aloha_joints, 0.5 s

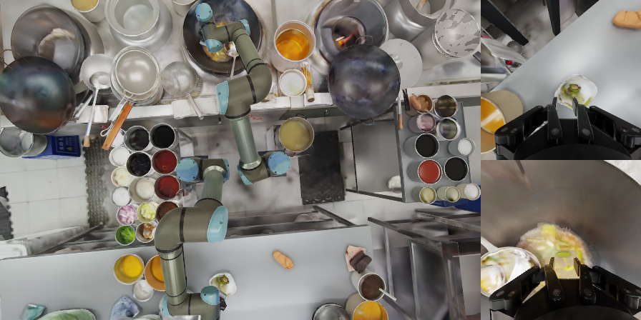R joints 104 -41 67 -124 -94 39, 758 71 79, 15 -4 -99, 42 91 3, 46. L joints 266 -65 89 -114 -91 34, -646 146 180, 0 0 -100, -61 -79 0, 36. Camera -14 -1 1349, 4 -3 -100, -8 -100 3
[4.643, -1.131, 1.547, -1.992, -1.585, 0.593, 0.42, 1.813, -0.716, 1.166, -2.164, -1.648, 0.678, 0.52]

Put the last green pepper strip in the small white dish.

[4.643, -1.131, 1.547, -1.992, -1.585, 0.593, 0.41, 1.798, -0.641, 1.130, -2.164, -1.607, 0.654, 0.52]
